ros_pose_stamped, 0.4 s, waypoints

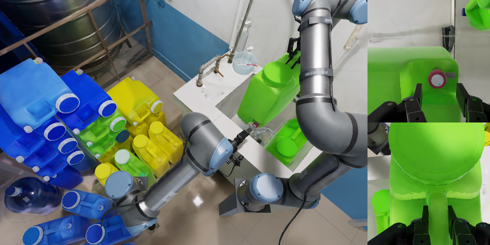R 471 -413 419, -25 31 -92, 77 63 0, 23. L 301 -297 99, 64 -77 1, 2 0 -100, 45. Camera -165 23 1082, 46 2 -89, 2 -100 -1
right_pose: {position: {x: 0.4705, y: -0.4132, z: 0.4194}, orientation: {x: -0.418, y: -0.885, z: -0.089, w: 0.183}}
right_gripper: {position: 0.0235}
left_pose: {position: {x: 0.3011, y: -0.2973, z: 0.0994}, orientation: {x: -0.234, y: 0.663, z: -0.667, w: 0.245}}
left_gripper: {position: 0.0448}

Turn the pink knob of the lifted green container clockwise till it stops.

right_pose: {position: {x: 0.4706, y: -0.4132, z: 0.4193}, orientation: {x: -0.418, y: -0.885, z: -0.089, w: 0.183}}
right_gripper: {position: 0.0003}
left_pose: {position: {x: 0.2964, y: -0.2922, z: 0.0998}, orientation: {x: -0.235, y: 0.665, z: -0.666, w: 0.245}}
left_gripper: {position: 0.0450}
